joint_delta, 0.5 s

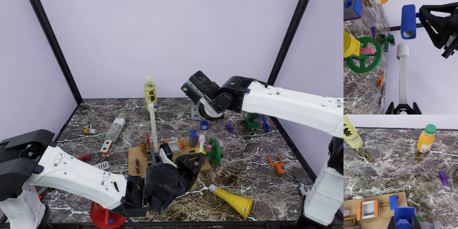R joints 56 100 94 -52 37 42, 329 -117 236, 73 0 -69, 0 -100 1, 18. L joints -86 107 58 40 -44 -89, 155 -86 194, 74 -66 -12, 2 -17 99, 21. Camera -171 -6 653, 76 1 -65, 0 -100 -1

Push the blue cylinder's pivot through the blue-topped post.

R499500500498503504486 L470626619594358508489
